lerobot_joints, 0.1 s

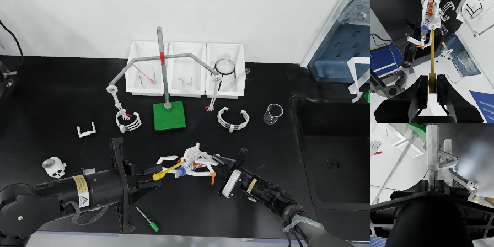R joints 5 115 -52 -58 -59 -5, 424 -96 113, 58 79 -19, -73 40 -56, 8. L joints -19 82 -93 -44 64 -102, 297 50 383, 39 -77 -50, 88 16 45, 11. Camera 170 -13 839, 47 2 -88, 4 -100 0
{"right_j1.pos": 5.1, "right_j2.pos": 115.1, "right_j3.pos": -51.9, "right_j4.pos": -58.1, "right_j5.pos": -59.2, "right_j6.pos": -5.2, "right_grip.pos": 8, "left_j1.pos": -18.7, "left_j2.pos": 82.4, "left_j3.pos": -93.3, "left_j4.pos": -43.9, "left_j5.pos": 64.2, "left_j6.pos": -101.7, "left_grip.pos": 11}

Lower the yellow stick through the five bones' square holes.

{"right_j1.pos": 5.1, "right_j2.pos": 115.1, "right_j3.pos": -51.9, "right_j4.pos": -58.1, "right_j5.pos": -59.2, "right_j6.pos": -5.2, "right_grip.pos": 0, "left_j1.pos": -18.5, "left_j2.pos": 82.4, "left_j3.pos": -92.3, "left_j4.pos": -44.2, "left_j5.pos": 63.3, "left_j6.pos": -100.8, "left_grip.pos": 0}
